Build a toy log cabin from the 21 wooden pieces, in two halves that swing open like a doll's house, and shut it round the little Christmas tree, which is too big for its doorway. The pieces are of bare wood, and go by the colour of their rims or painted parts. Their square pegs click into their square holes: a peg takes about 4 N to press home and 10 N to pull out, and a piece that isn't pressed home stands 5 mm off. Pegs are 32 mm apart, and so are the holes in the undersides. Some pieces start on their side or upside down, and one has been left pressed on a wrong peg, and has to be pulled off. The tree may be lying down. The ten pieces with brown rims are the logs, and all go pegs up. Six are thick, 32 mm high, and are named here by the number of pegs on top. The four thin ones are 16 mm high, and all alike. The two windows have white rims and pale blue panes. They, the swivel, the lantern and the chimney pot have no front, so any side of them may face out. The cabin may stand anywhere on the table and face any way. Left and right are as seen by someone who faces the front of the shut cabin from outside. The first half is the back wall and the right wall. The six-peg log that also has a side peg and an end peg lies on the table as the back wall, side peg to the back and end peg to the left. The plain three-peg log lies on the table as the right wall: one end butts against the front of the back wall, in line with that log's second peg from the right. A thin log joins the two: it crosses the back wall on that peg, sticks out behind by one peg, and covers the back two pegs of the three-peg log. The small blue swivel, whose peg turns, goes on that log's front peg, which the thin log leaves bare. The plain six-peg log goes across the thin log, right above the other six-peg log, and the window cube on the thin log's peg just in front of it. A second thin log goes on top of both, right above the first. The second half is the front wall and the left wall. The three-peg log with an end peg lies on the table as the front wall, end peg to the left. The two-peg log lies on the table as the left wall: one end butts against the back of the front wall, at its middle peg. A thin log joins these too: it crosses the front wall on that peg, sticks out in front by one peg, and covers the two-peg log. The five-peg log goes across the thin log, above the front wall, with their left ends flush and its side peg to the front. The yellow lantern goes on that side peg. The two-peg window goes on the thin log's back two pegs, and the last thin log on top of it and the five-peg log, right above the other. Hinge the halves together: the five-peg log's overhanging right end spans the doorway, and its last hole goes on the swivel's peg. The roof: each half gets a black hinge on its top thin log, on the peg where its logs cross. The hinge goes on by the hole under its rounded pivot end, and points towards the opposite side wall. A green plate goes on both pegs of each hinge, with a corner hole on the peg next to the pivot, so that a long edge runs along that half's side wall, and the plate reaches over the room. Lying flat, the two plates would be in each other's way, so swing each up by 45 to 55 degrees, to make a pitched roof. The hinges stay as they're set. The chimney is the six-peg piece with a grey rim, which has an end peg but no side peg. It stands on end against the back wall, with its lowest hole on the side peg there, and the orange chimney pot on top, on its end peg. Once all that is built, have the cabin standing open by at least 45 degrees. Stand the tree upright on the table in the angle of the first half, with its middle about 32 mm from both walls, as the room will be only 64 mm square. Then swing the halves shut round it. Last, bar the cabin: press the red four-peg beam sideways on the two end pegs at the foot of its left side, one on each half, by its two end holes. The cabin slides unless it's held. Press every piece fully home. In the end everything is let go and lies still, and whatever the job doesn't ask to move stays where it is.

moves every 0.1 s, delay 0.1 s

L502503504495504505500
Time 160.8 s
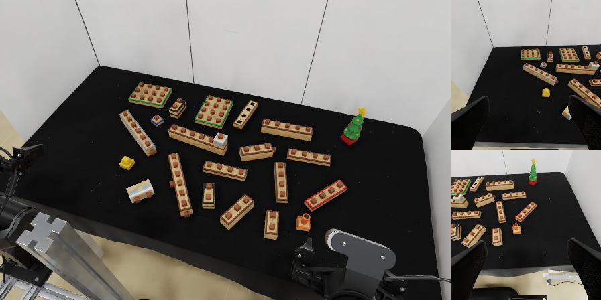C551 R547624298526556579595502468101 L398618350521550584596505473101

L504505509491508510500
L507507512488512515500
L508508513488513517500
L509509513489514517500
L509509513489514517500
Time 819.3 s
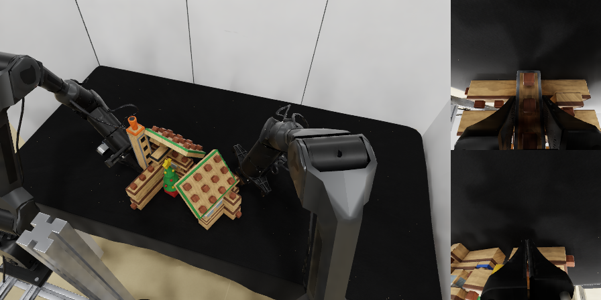C551 R509676363466594507551525418000 L446676376559570460556500583031

R485505471497503500500
R483505472496503500500
R482505473497503501500
R481505475497503501500
R481505478498504501500
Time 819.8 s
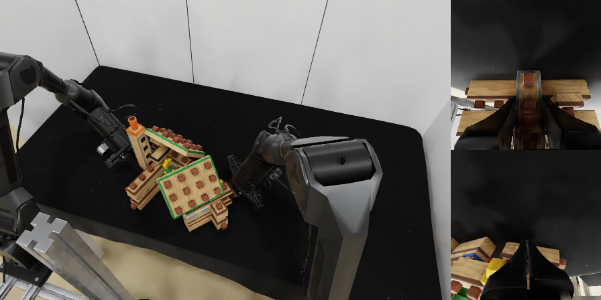C551 R504677354467594508548524415000 L446676376559570460556500583031

R480504480498504501500
R479504480498503501500
R478503482498503500500
R477503483498503500500
R477503485498504500500
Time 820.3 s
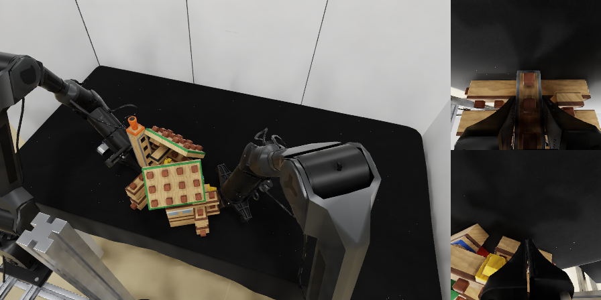C551 R497677348467594509542523412000 L446676376559570460556499583031

R477503488499503500500
R477502490499503500500
R477502492500503500500
R478502495500503500500
R480502497500503500500
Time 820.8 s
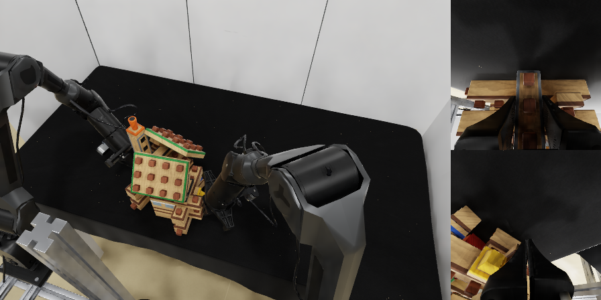C551 R488677344467594509536522410000 L446676376559570460557499582031

R484503499
R486503501500501499500
R487503502
R490503503
R491503504501501500500
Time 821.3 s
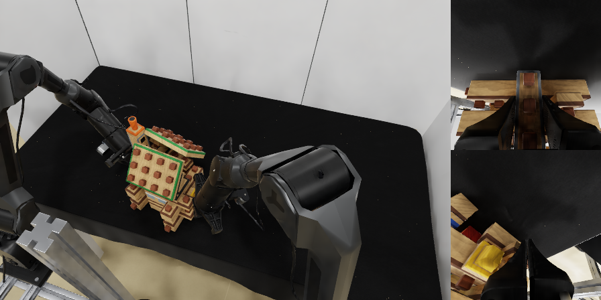C551 R483677342467594510534521408000 L446676376559570460557499582031

R491503504
R490503505501503500500
R489503505501505499500
R492503505501504499500
R494503505
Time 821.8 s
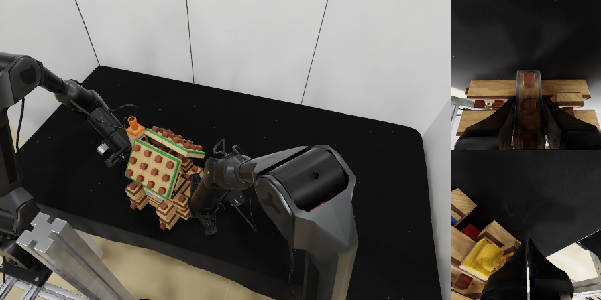C551 R481677342468594511529520406000 L446676376559570460557499582031

R496503506
R497503506
R497503506
R497503506
R497502505
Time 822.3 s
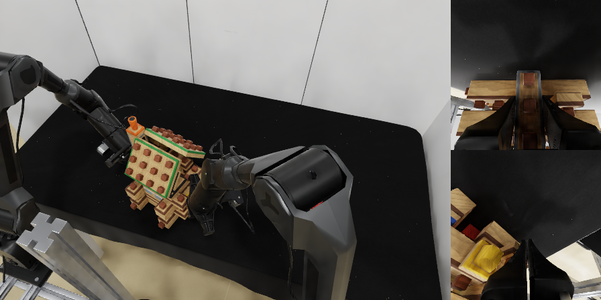C551 R481677342468594511529520407000 L446676376559570460557499582031

R497501505
R497502505
R497501505
R497501505 L499500501500500500514
R497501505 L500500501500500500511
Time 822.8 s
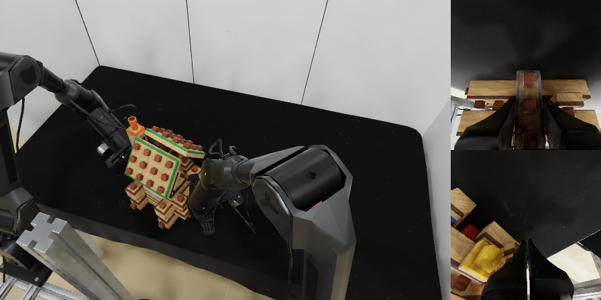C551 R481677342469594511530521407000 L446676376559571460557499582037

R497501504 L500500501500500500508
R498501504
R498501504
R498501504
R505493501 L494491504
R512485498 L489483509500499500500
R514481500505500502500 L481474512503500500500
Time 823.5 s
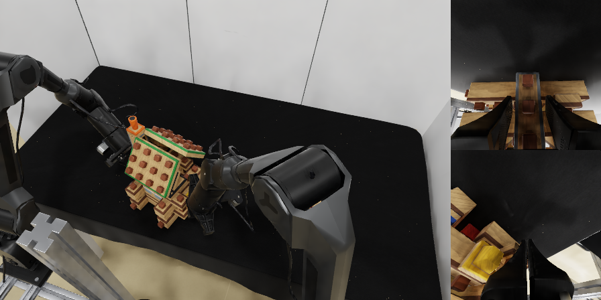C551 R481675343468594513529523407000 L444674378558572461557498582041

R516480500508499503500 L475468514506501501500
R515485499508499503500 L476470512506501501500
R510492511513499502500 L476473508511504503500
R505499522518500501500 L476475504515507504500
R509503529522502498500 L477478502518509505500
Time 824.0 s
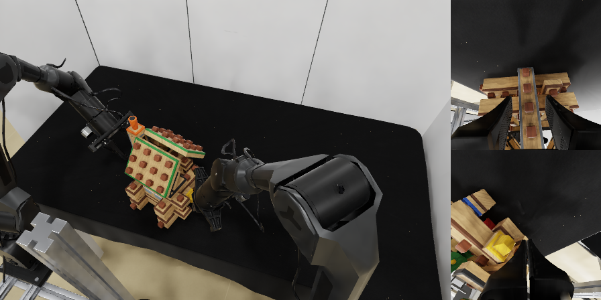C551 R484670346464590526530538412000 L435664383555578469560489579041

R514506530522503495500 L478482499519510505500
R522509526520504490514 L479486498520510506500
R528509523518504486507 L480488500521510507500
R534509518516506482511 L480488501521510507500
R540509515514507479507 L481489501521510507500
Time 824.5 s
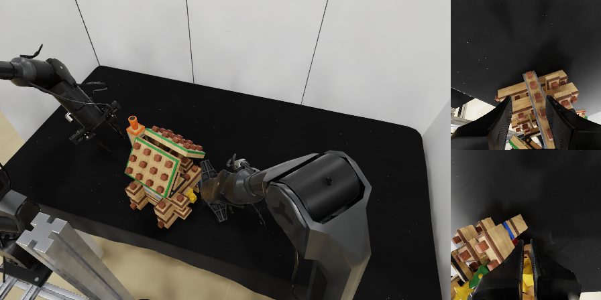C551 R490672358476580554531559426009 L427657383545588484572475564041

R544509509511507478515 L481489501521511507504
R545508506509506477510 L481489502521511508500
R546506501506505476515 L481488502521510508505
R547506498504506476511 L481487503521510508500
R547505493502506475516 L482487503520510509500
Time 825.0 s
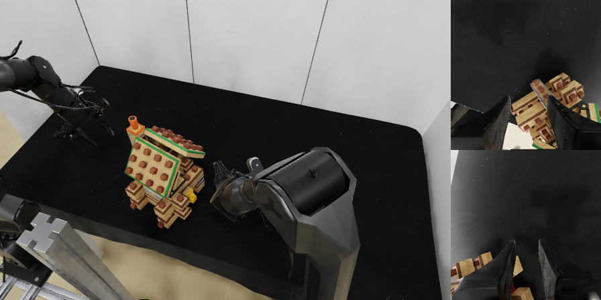C551 R508673362507574567544558431036 L419651383534594505585467541047

R547504490501506475511 L482487503520510509500
R547502487499506474513 L482486502520510510500
R546500486498506474508 L482486502521511510500
R545499483497506474500 L482485502521511510500
R545498481495506475500 L483485503521511510500
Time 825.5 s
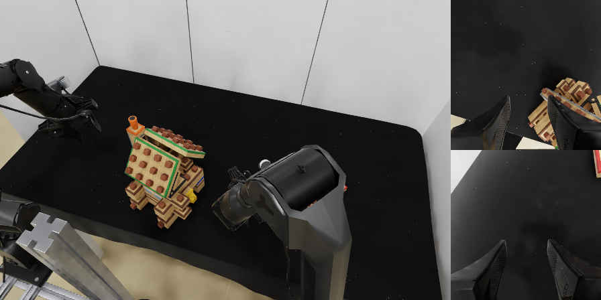C551 R523672359534567567554544428051 L413646383525594524593470521047

R544496478494506475500 L483484503520510511500
R542494477493507475500 L484484503520510512500
R541493475491507475500 L484483502520509512500
R539492473490507475500 L484483502520509512500
R535502475489507478500 L485482501520509512500
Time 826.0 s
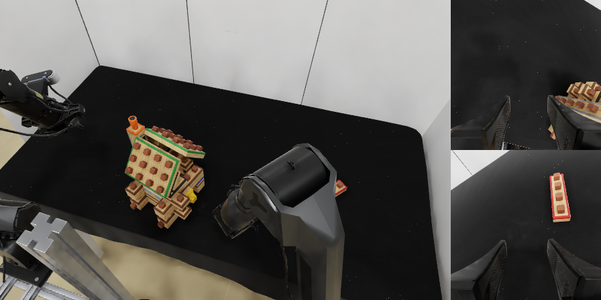C551 R537669353559556558558521421051 L407639383516588545598481501047

R530510478490508481500 L487483501518509511500
R523512483491506486500 L490487502514506509500
R519511491494505492500 L493490502511504507500
R516509498496503496500 L494491502509503506500
R515508501498502498500 L495492502508503504500
